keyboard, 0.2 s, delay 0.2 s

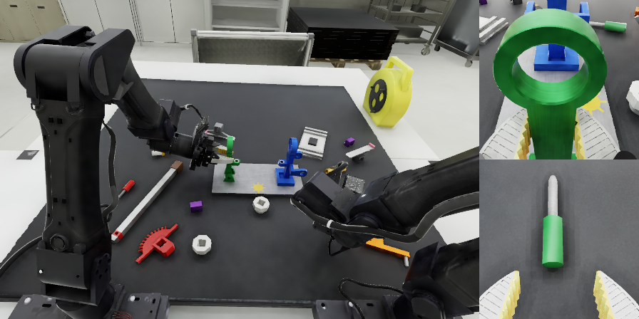R 246 477 359, 29 71 65, 91 -1 -41, 42. L -14 432 511, 96 28 1, 1 -1 -100, 22. Camera 522, 2 65 76, 100 -4 0

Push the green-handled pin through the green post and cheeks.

R> d1 f6 w6 L> x22
